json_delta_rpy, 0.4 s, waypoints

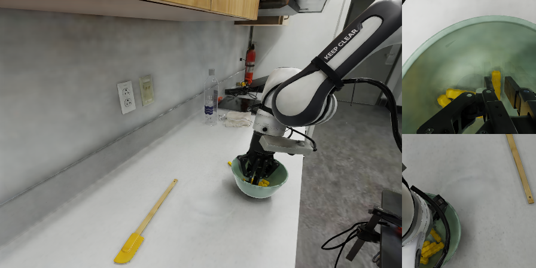R 536 81 38, 2 29 -96, 62 75 24, 21. Camera 362 540 456, 56 -68 -47, -77 -64 1

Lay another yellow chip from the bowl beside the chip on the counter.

{"arm": {"position": {"x": 3.1, "y": 2.4, "z": -12.5}, "rotation": {"roll": 0.2, "pitch": 0.0, "yaw": 0.1}, "grip": 0.23}}
